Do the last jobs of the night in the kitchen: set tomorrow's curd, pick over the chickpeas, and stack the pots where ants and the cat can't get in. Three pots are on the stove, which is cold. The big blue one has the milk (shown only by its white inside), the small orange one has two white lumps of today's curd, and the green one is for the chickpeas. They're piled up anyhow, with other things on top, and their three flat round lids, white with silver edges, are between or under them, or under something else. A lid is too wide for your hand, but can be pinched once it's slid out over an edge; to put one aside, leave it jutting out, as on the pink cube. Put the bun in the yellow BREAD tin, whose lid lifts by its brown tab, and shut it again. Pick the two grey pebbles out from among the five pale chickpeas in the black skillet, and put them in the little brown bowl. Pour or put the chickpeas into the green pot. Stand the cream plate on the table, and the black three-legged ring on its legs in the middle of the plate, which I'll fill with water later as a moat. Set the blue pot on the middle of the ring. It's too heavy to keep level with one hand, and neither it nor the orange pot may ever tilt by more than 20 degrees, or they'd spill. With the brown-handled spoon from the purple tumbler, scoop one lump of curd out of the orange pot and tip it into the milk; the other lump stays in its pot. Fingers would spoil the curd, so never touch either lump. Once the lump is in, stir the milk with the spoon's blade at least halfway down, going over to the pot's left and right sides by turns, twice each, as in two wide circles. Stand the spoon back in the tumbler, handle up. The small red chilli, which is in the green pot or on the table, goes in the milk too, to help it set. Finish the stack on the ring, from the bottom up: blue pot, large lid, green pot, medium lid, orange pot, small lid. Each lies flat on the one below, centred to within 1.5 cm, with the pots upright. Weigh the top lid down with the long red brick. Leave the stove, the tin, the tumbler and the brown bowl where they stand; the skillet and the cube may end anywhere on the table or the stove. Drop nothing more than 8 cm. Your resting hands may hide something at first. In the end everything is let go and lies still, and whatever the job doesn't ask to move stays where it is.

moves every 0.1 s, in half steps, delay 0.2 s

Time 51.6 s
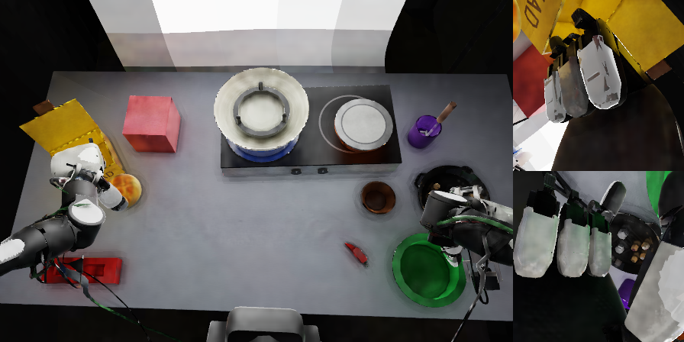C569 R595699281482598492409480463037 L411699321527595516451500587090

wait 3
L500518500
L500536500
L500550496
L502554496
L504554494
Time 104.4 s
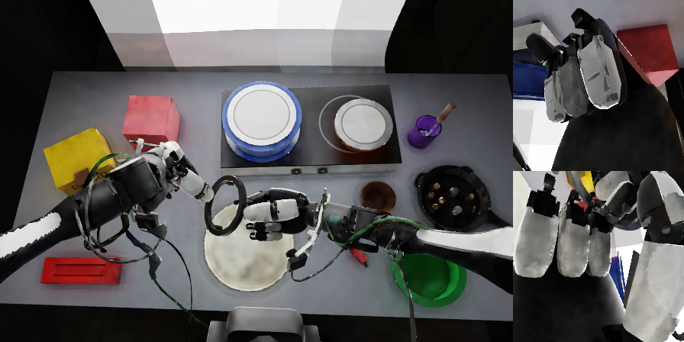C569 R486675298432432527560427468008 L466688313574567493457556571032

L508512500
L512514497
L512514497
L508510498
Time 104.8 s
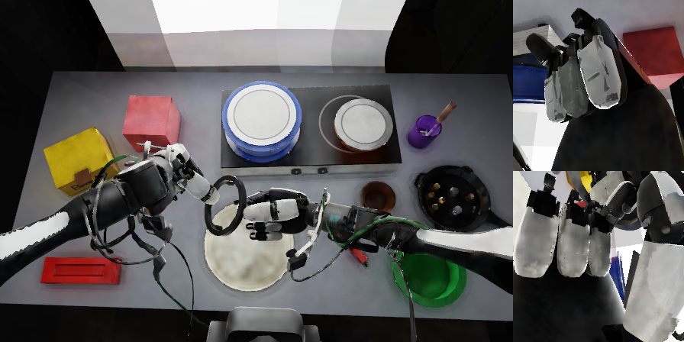C569 R486675298432432527560427468008 L468690313574567492457556571032

L502506500500502502465
L498504502500500502465
L496504502500500502480
L494504502500500502494
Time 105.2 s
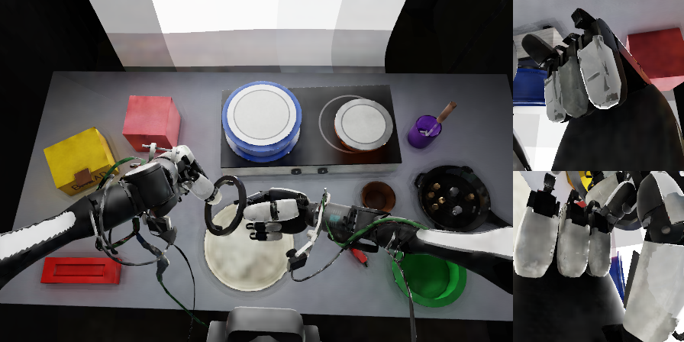C569 R486675298432432528560427467008 L470691312574566491458556572016

L494504502500500502494
L494504502500500502494
L494502502
L494502500
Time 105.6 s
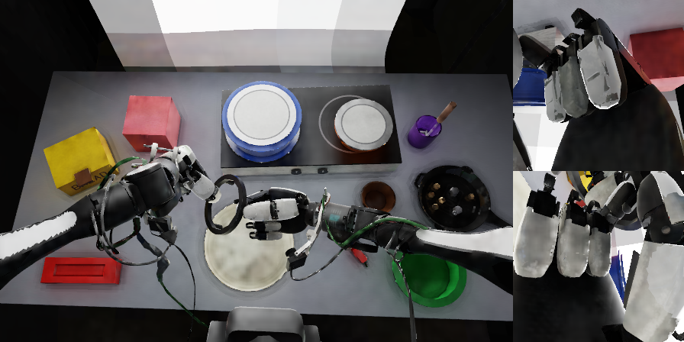C569 R486675299432432529560427467008 L470691312575566491459556572009

L496502500
L496502500
L496500500
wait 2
R500498500502500500524
R500498500502500500524
R500498500502500500517
R500500502500500500511
R500502502500500500508 L506500500
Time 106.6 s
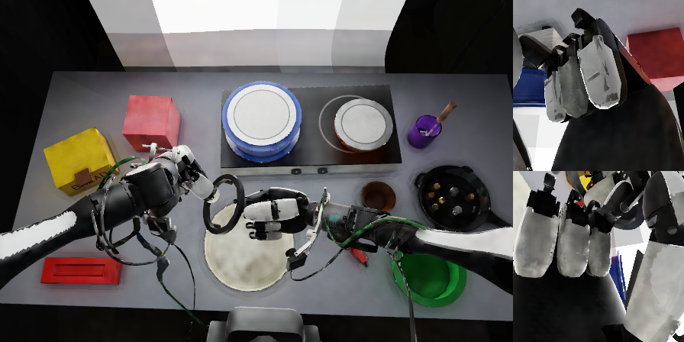C569 R486675298433431527560427467019 L469691312574567492457555572009

R500502502500500498506 L506500500
R500502502500502498505 L506500500
R500502500500502500505 L506500498
R500502500498500500505 L504500498
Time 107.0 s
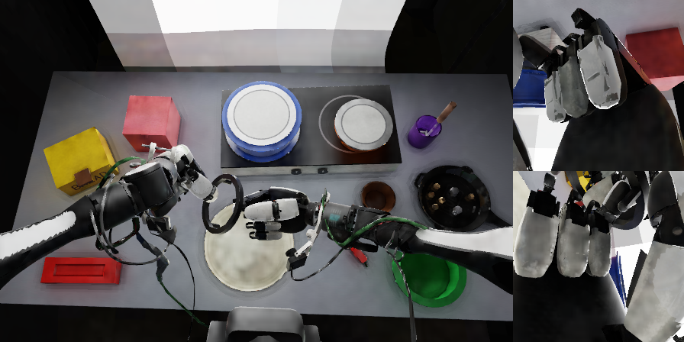C569 R486675298433431527560428467022 L469691313574567492457555572009

R510514500
R522526501
R530534501
R532538502
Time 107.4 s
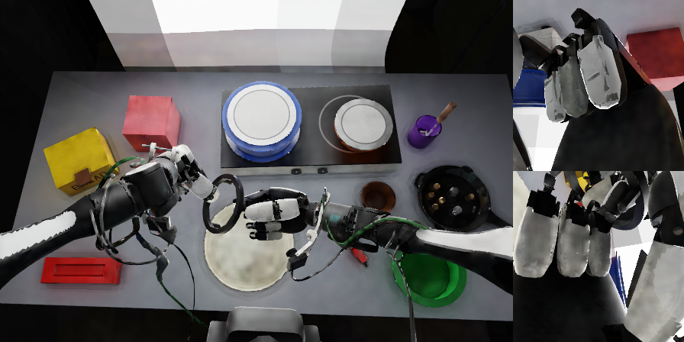C569 R487676298434430527562429467023 L470691312574567492458556572009

R550520504500506498496 L506502498502506506494
R568504503500510498500 L512504495505512512494
R550498504500508498500 L512502495504508508494
R554496507500510496489 L518504491504512508494
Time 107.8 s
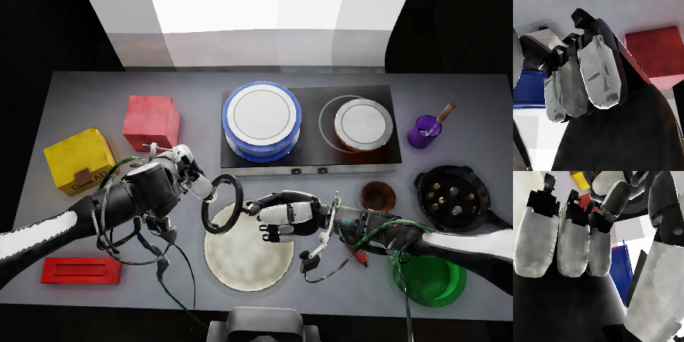C569 R496680297434430528561428466023 L468692313570571491456552573009

R566492505500512498489 L517506489505516514494
R578494500500514498493 L521506489507518516494
R582494504500514496492 L525506487507518516494
R582490506500514496494 L523506487507518516494
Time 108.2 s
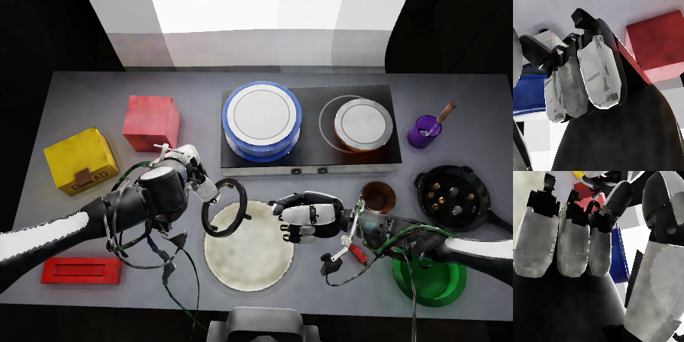C569 R505678298436430531559429463014 L470693312564576489458547578009

R580490504500514498500 L523508487505518516494
R550496504500510498500 L518506491502512510494
R550496504500508498496 L518506491502512510494
R564492503500510498500 L517506489505516514494
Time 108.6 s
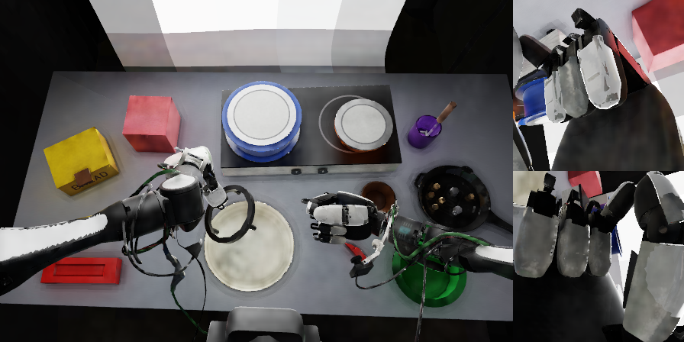C569 R521676298438431537554428458004 L474694310554583486463539584009

R578494500500512496500 L519508489507518516494
R554498505500510496500 L519504489504512508494
R550496506500508498500 L519506487505514512494
R552494503500510498500 L517508489507518518494
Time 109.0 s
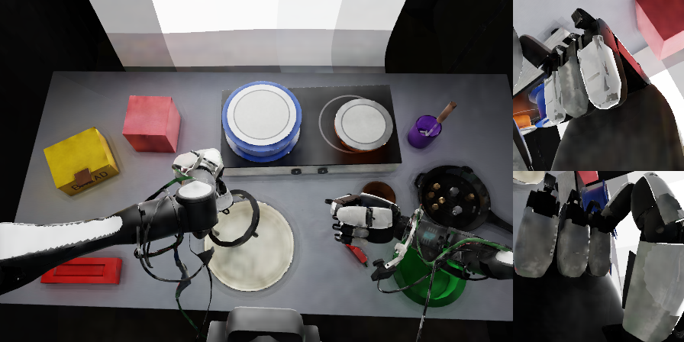C569 R532674298440431541552428455000 L476695309545588484468532589009

R550498502500508496500 L519508489505516514494
R528500505500504496500 L527508485507520516494
R512502505 L525510485509524522494
R504504504 L531512482509528526494
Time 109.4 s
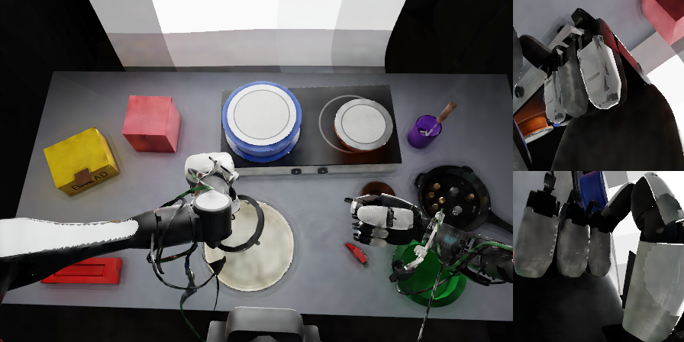C569 R539673297442431543551428453000 L477697308532594485474524593009

R502504502 L533512480507526524494
R502504502 L527508485505516512494
R502504502 L521508489504514510494
L514506491507514514494
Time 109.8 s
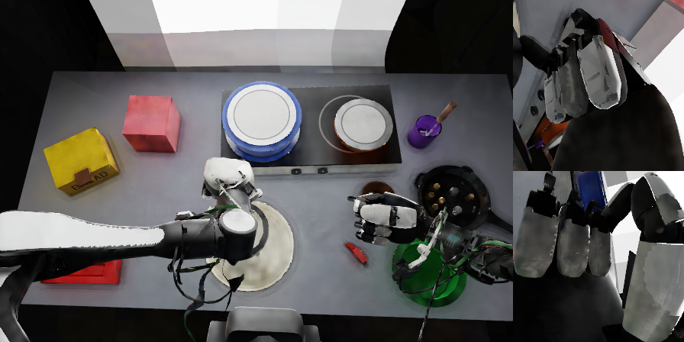C569 R540673298442431543550428453000 L482699305515598486486516598009

L515506489507514514494
L517506489502512510494
L516506491502512510494
L516506493505514514494
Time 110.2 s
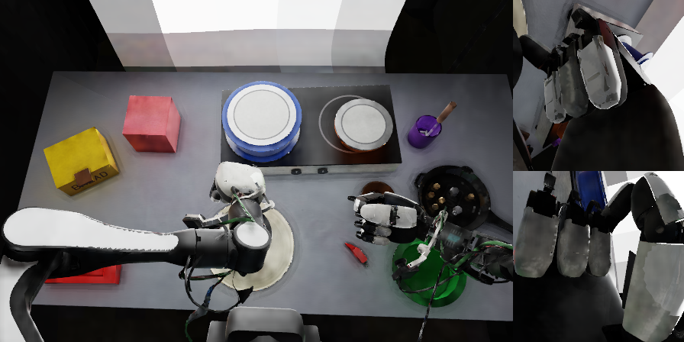C569 R540673298442431543550428453000 L484700304505599489493512599009

L512504495504510510494
L510504496
L504502498
hold
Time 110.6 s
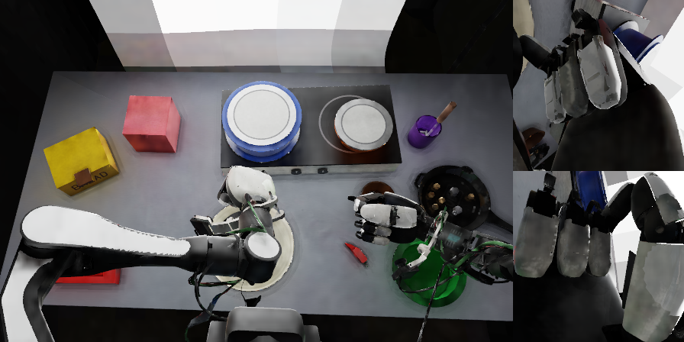C569 R540673298442431543550428453000 L486700303499600491499509600009

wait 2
L502516500
L504532498
L504538496
L506532496
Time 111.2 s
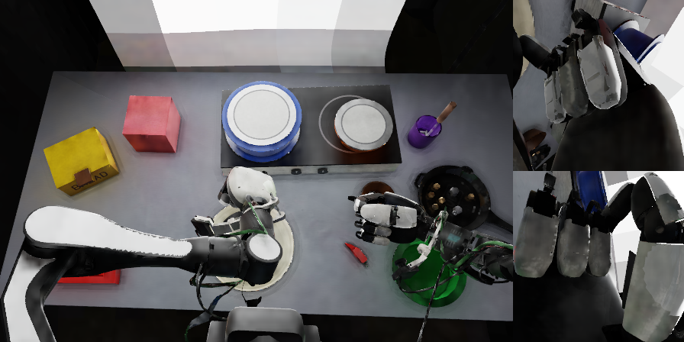C569 R540673298442431543550428453000 L485702303498600492499508600009

L506526500
L504526500
L502518498498502498517
L502508498498502498517
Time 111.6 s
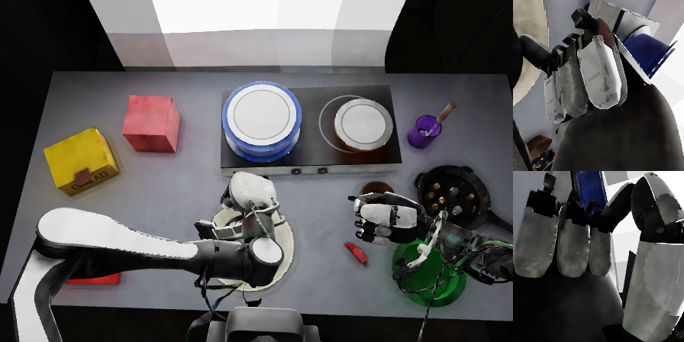C569 R540673298442431543550428453000 L486709303498600491499509600009

L502500500500500498510
L500500500500500500508
L500500500500500500506
L500500500500500500505
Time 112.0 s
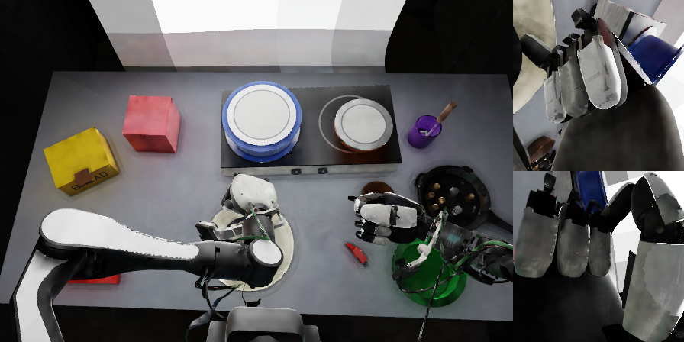C569 R540673298442431543550428453000 L486710302498600490500510600016

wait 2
L500480500
L500460500
L500446502
L502444502
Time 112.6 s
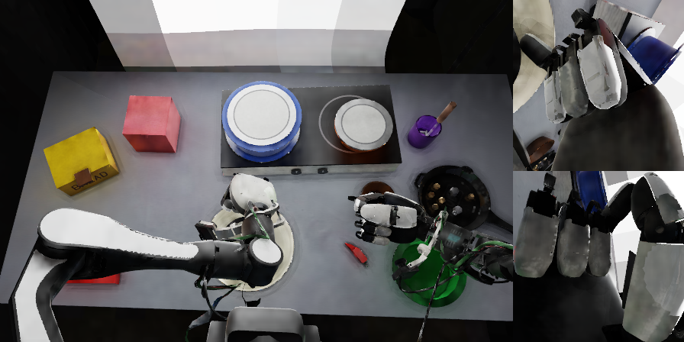C569 R540673298442431543550428453000 L486708302498599490499510600017

L500468500
L500488498
hold
hold
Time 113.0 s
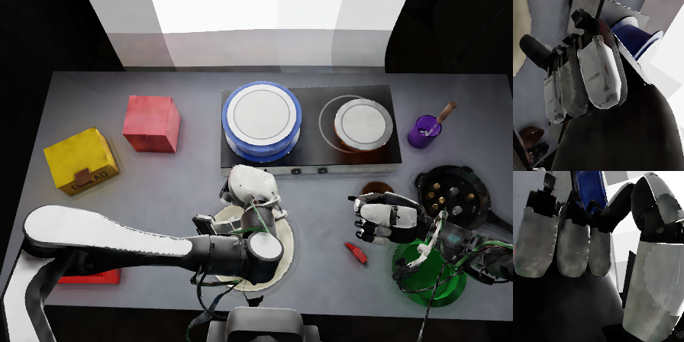C569 R540673298442431543550428453000 L486700303499600492499508600017

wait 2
L503472518498506500496
L506444540498512500500
L511410566500516496492
L512398576500518496493
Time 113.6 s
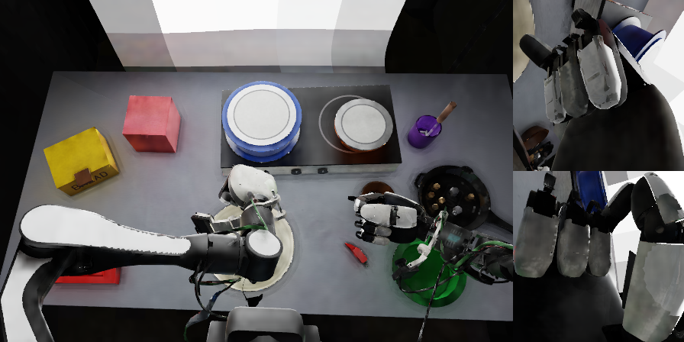C569 R540673298442431543550428453000 L486697304497599489502511599017

L512398582500518496493
L510402586498520496500
L512428582498520496500
L512452580498516494500
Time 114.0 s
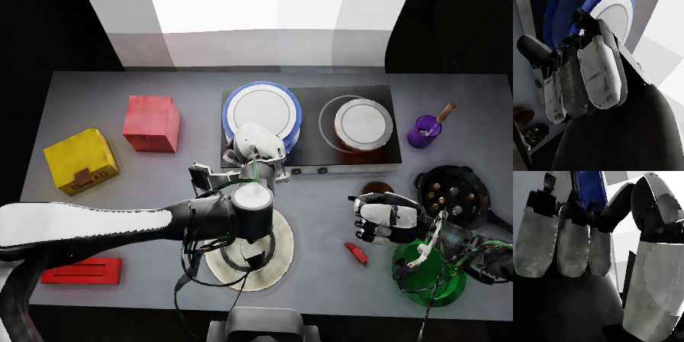C569 R540673298442431543550428453000 L489676319493599488521514597008

L512468574496516496500
L509478552498510498500
L515496553498512496494
L513512557496518498494
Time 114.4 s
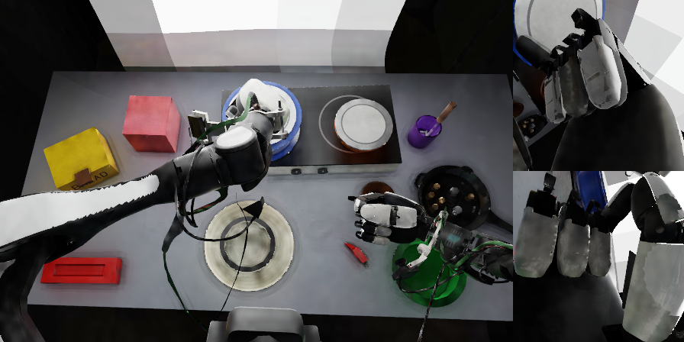C569 R540673298442431543550428453000 L490669333493599487531515594007

L515516557498516498500
L508516550498510498500
L508512534498508498500
L509510526498506498500
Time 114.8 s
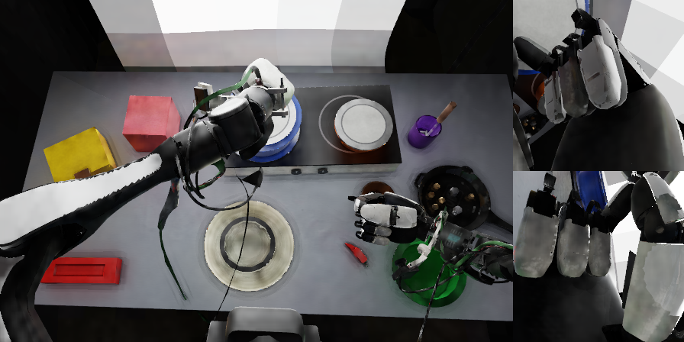C569 R540673298442431543550428453000 L492671343491599486543516589000

L507510524498506498500
L507510522498506500500
L505508518
L507508516500504498500
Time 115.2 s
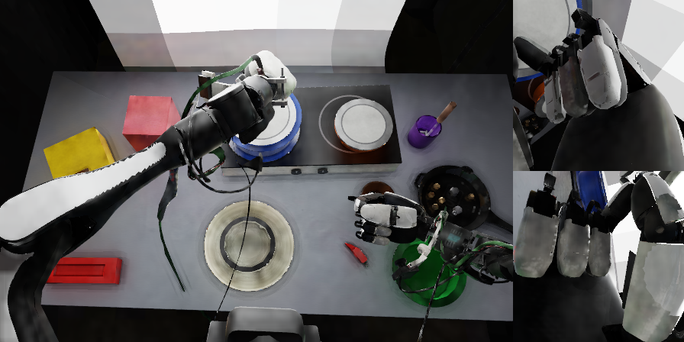C569 R540673298442431543550428453000 L493672347491599486547517587000

L507508514
L505508514498504500500
L503506514
L504504508
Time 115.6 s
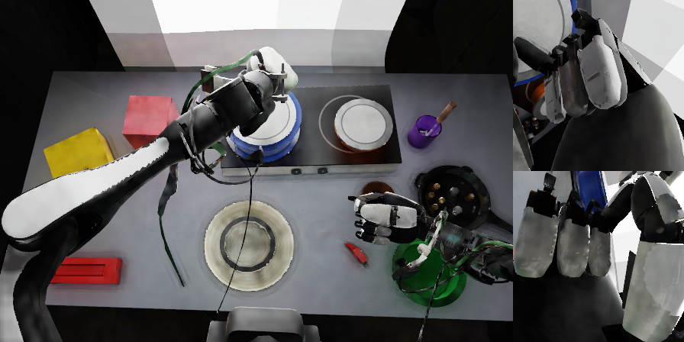C569 R540673298442431543550428453000 L493673350491599486549517585000

L502502504
hold
hold
hold
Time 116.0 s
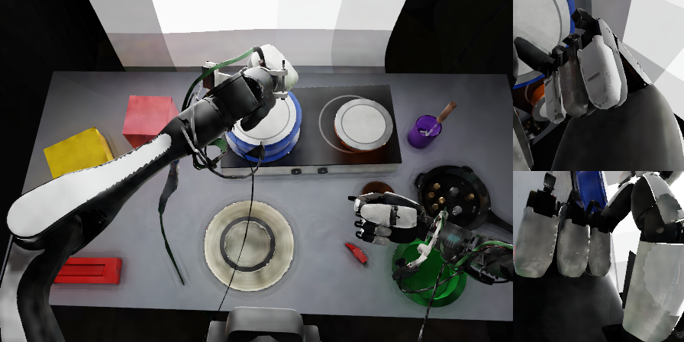C569 R540673298442431543550428453000 L494674351490598485550518585000

L502516500
L502528500
L500536500
L498536502
L500534502
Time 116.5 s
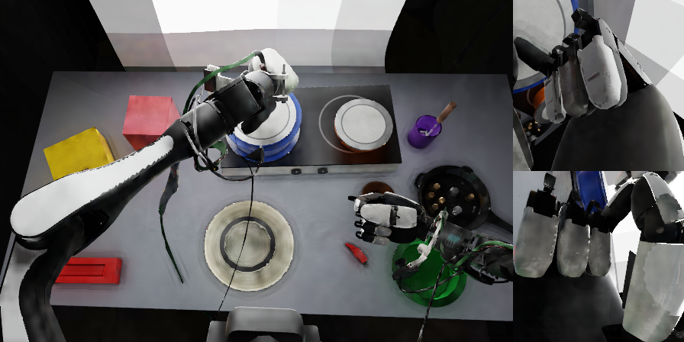C569 R540673298442431543550428453000 L494678351490598485550518585000

L500534502
L500520500
L498518496
L485518481
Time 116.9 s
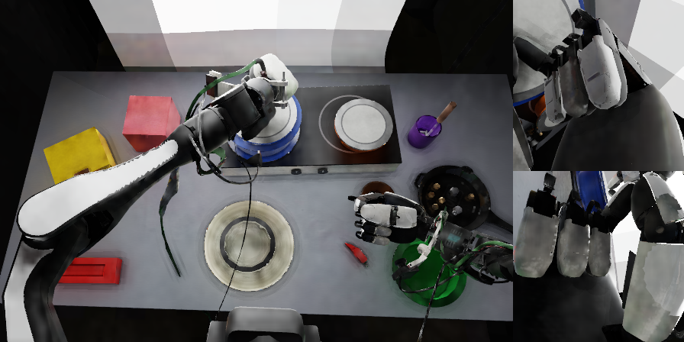C569 R540673298442431543550428453000 L494681353490599488551516585000

L474518467
L464516460
L456516458494498502500
L456516460494498504500
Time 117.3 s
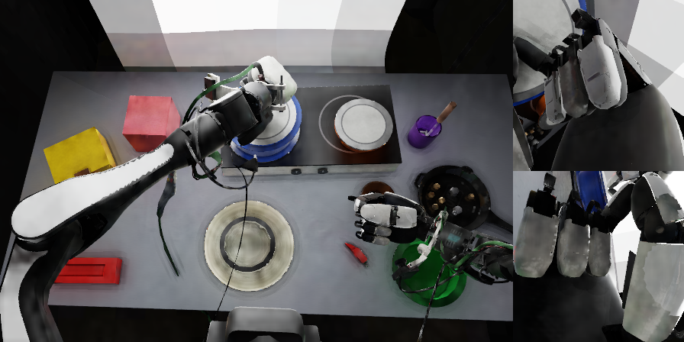C569 R540673298442431543550428453000 L493681350492599488552514584000

L458518466496498504500
L465518472496496504500
L473518477494496504500
L475516479494496504500
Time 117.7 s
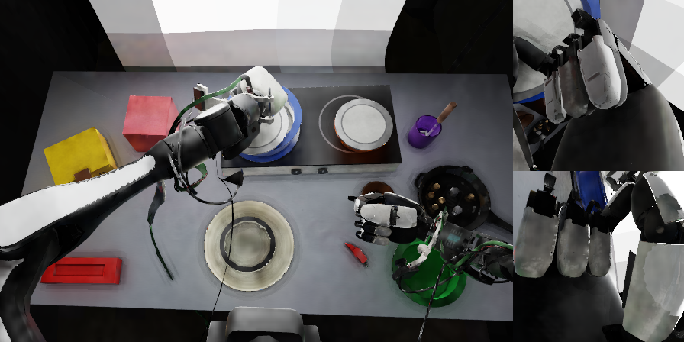C569 R540673298442431543550428453000 L488681345492599489552514584000

L475516479494496504500
L473516479494496504500
L475518477494496504500
L475518477494496502500
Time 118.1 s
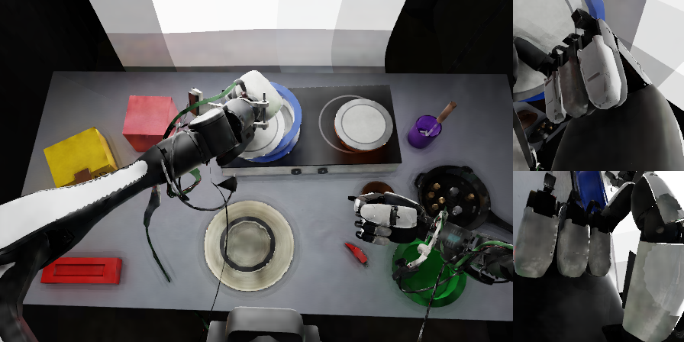C569 R540673298442431543550428453000 L486681343491599489552514584000

L477516481494498502500
L479516485494496504500
L483518487494496504500
L485518489494496504500
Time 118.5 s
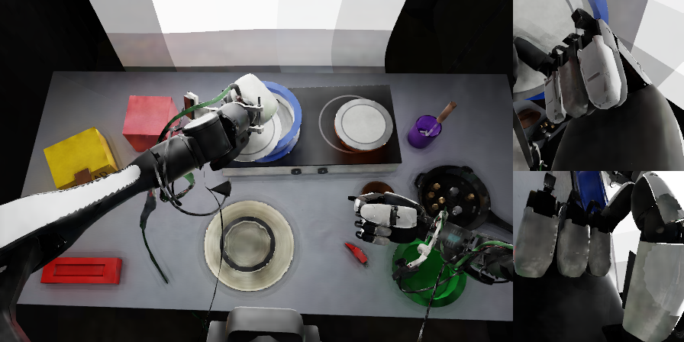C569 R540673298442431543550428453000 L484681341492599489552514584000

L485516489494496504500
L485516489494496504500
L488516491494496502500
L488516491494496502500
L487516489494496504500
R494496496510496498514 L489500488494498504500
R488492495518490495506 L488486491494498502500
R484486493526484495505 L492474492
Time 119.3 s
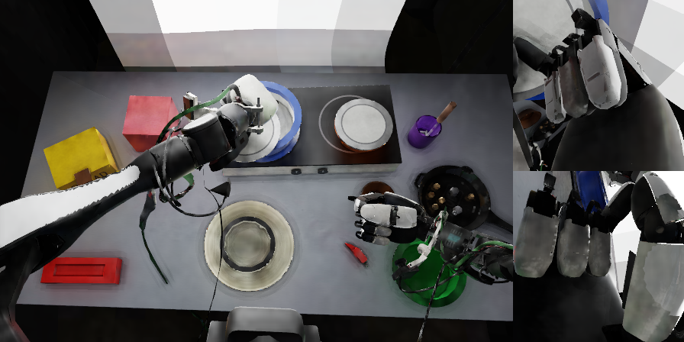C569 R540673298440431541550428451000 L484681341491599488552515584000

R479484489534482494505 L498460500
R479486489536480492506 L502466498500492494514
R481488489534480492506 L502476494497484488506
R484490491536482492507 L493486486491476486506
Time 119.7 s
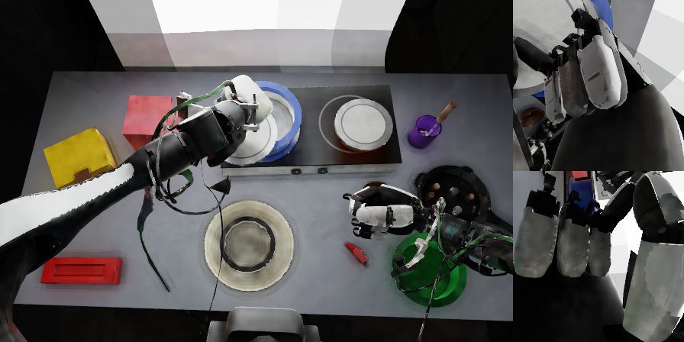C569 R536671296433428519552436443002 L482678339491598483549519585000

R486492491536482492507 L487486485489470485506
R488494491536482492509 L487484485489470483506
R488494493536482492508 L489482485489470483506
R490496494536484492509 L489484483487470483509
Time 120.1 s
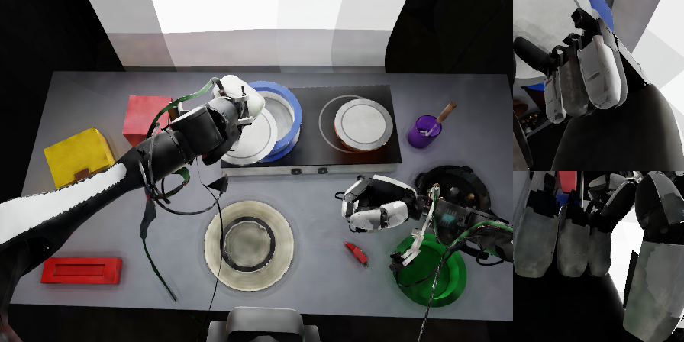C569 R533670294428431496555447436005 L480677335504597475535522591002

R492498496538484494508 L487484483489470483508
R494500498538484492510 L489484483489468483511
R496500500538484492508 L487484483487468483509
R498502502538486492510 L487486483487470483511
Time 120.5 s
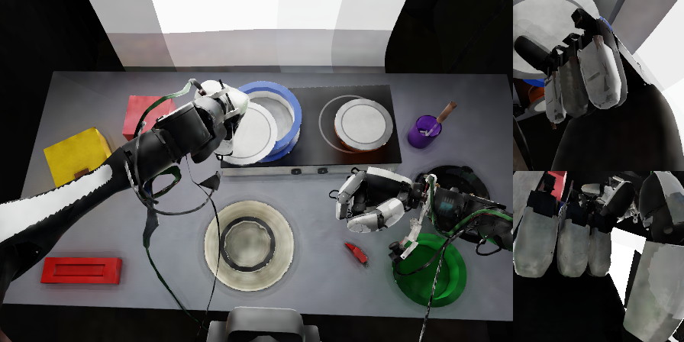C569 R531670292426442467561462430011 L478675330524591468514530594007

R498502504538486492508 L487486485489470483509
R498504506536486492510 L487486485489470483510
R500504508538486494509 L487488485489470483508
R500506510538488494511 L487490487487468483506
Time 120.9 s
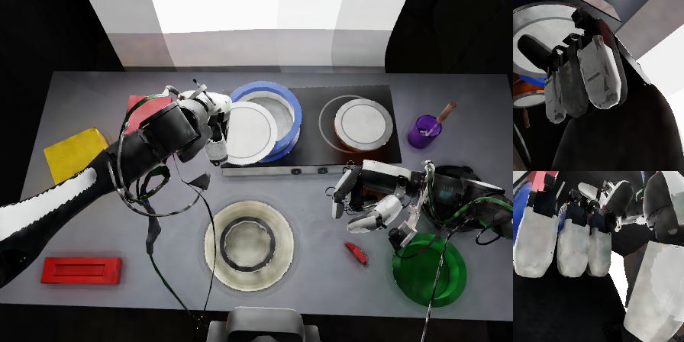C569 R531671293427458446566477429017 L476674326542584466497539592014

R501504512538488492509 L487490489487468483505
R503504516538488492510 L490490490487468483500
R505504518538488494509 L490492490489470481500
R507504522538490492510 L490494492489470481500
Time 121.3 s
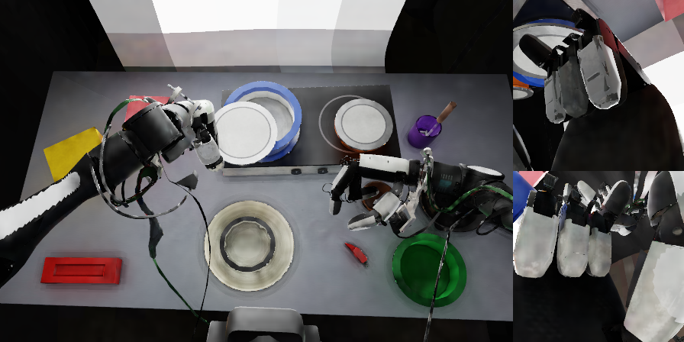C569 R531673295431479431572493431023 L474674323560574469481550585017

R505504522540490492509 L488496495487468483500
R507504524540490492511 L488498497487468483505
R507502528538490494509 L490500496487470483505
R510500532538490494510 L490500498487470483505
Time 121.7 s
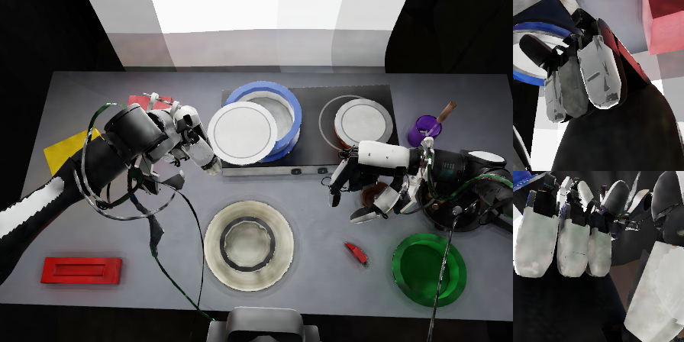C569 R533674299436503424576507436029 L472673321575562478471561574017

R510500532540490492509 L490502500487468483505
R508500532540490492508 L490504502487468483505
R510498534538490492506 L490504502487468483505
R512494537538492494505 L490504504487468483505
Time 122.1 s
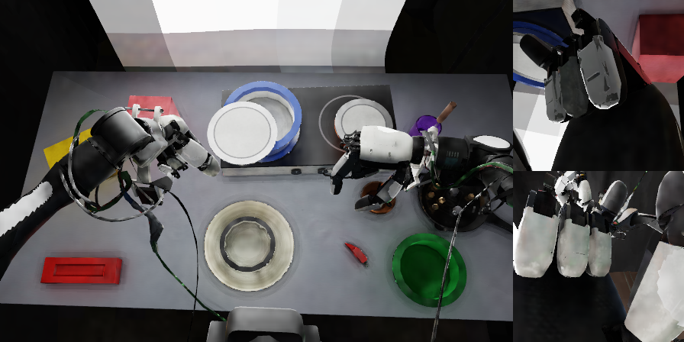C569 R535675305442528424581519445034 L471674320586551490464572559018

R510494540540492494505 L490506508487470483505
R512492539540492492505 L491508512487470483505
R512490541538492492500 L491508514489468483505
R512486543538492492500 L493508514489468483506
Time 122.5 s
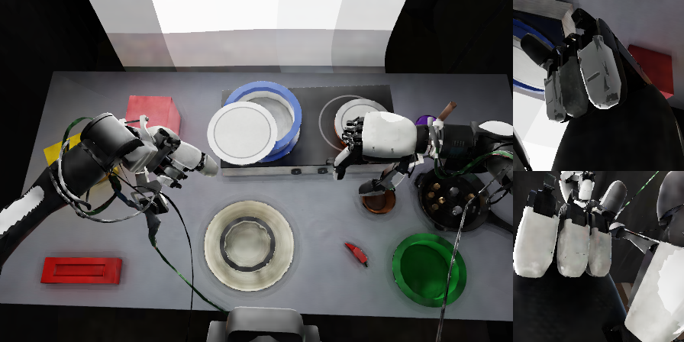C569 R537674312447549431585528455035 L470676320591541503462581544020

R512486545540492492500 L493508514487468483505
R512484543540492494500 L493510516487468483505
R514482543538494494500 L493510516489468483505
R516478545538494492500 L495510516489468483505
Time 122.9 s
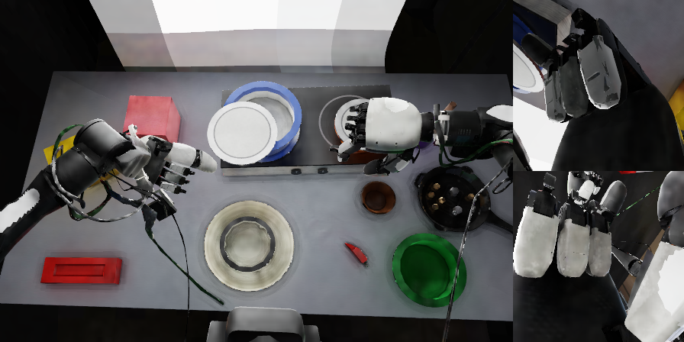C569 R540672321454570445589534468036 L469678322593531521464590526021

R516476545540494492500 L495510516489470483500
R509484528524496497500 L497504512494482490500
R509486522518496497500 L497502512496484490500
R509484526522496495500 L497502512495482488500
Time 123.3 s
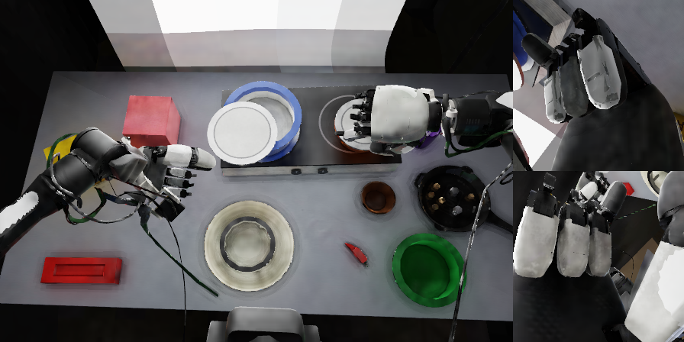C569 R542668330459584465591536482036 L468681324589524538470595509023

R507482526522496495500 L496504510494482490500
R505486516516498497500 L496502510496488494500
R505490514512498497500 L498500510498488492500
R505492512512498497500 L499502512498486492500
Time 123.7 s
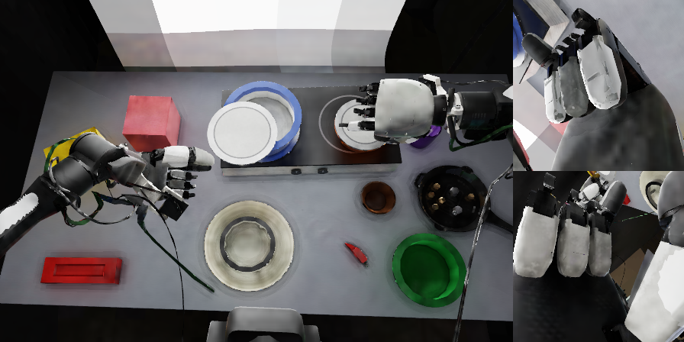C569 R544665335463589475593535489036 L467682325586521547476597501023

R505490514512498497500 L500502510498486492500
R507490512510498498500 L500500510498488492500
R505492512510498500500 L500500508498490492500
R502496506 L498502510496486490500
